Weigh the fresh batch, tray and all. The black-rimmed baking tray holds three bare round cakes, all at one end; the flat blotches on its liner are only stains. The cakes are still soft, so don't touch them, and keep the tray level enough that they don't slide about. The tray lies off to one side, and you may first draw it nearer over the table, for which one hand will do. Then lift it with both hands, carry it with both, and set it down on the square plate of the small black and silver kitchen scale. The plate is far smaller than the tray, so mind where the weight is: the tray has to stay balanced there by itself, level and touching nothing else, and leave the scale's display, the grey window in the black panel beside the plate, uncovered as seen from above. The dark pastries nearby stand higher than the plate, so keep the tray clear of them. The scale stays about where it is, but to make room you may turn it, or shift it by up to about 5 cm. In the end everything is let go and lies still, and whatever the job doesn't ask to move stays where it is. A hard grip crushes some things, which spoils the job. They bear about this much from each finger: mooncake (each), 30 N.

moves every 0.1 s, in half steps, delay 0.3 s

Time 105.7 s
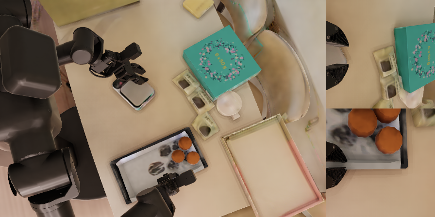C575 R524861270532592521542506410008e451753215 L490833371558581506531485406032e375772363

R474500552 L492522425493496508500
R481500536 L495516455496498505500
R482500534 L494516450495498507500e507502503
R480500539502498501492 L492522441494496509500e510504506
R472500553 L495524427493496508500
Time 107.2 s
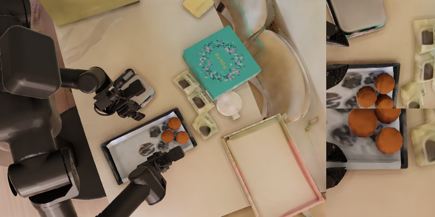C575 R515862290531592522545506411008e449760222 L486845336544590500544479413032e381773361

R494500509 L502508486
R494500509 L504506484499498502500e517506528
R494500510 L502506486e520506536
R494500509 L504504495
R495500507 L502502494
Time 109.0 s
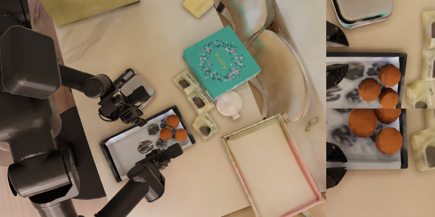C575 R513862292531592523546507411008e448761223 L489852332542591500545479413032e389775370

L509514499
L507516499
L509514499e523500522
L507512499e525498528
L507512505
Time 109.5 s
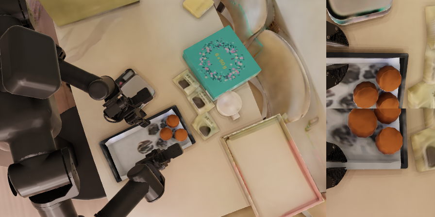C575 R513862292531592523546507411008e448761223 L492858333542591500545480413032e395775374

L506512500
L506512500
L505506498500502500468e514498512
L503502499500502500468e511498515
L501500503500502500477
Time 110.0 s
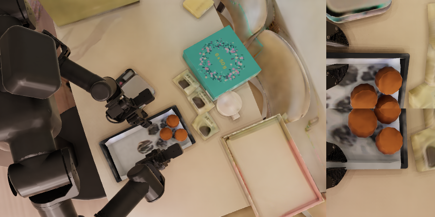C575 R513862292531592523546507411008e448761223 L493861333542591500545480413032e399775376

L500500500500500500491
L502500501500500500491
L502500501500500500491
hold
hold
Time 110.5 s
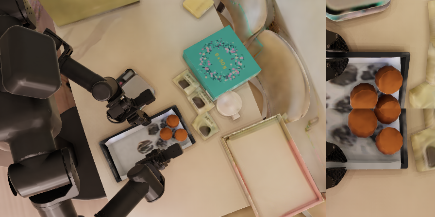C575 R513862292531592523546507411008e448761223 L494861332542591500544479413010e400775378

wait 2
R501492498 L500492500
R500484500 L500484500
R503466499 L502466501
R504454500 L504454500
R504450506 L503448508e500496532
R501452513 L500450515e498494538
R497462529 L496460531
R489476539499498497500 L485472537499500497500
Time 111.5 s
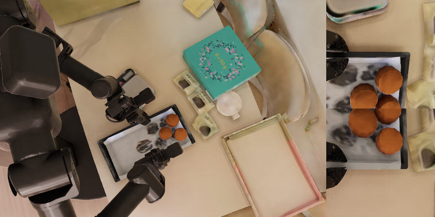C575 R512854293530593523546507411008e448760222 L492854333541591500544480413010e399774381

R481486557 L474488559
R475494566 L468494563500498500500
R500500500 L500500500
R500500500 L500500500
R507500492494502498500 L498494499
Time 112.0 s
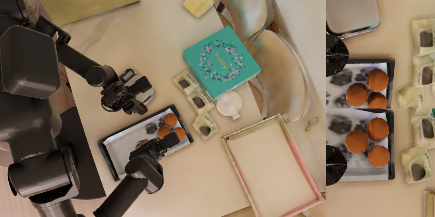C575 R509848304531592523546506412000e447762224 L489848344543590500544479413000e395773390

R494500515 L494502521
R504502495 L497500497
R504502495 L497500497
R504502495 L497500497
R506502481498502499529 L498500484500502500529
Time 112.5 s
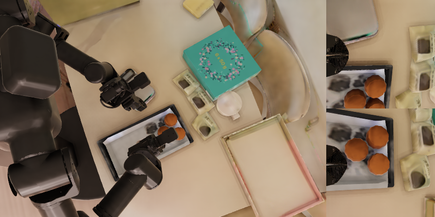C575 R508848305530592524547507412000e447762225 L489848345543590501545479413000e394773391

R508504471498502499529 L501500472500502500529
R513510451498502499524 L502510453499500502525
R517516442498502499509 L506518444501500503510
R515536448 L506534453
R512550466 L507546473
R500538483 L503536493
R503532493 L503530497
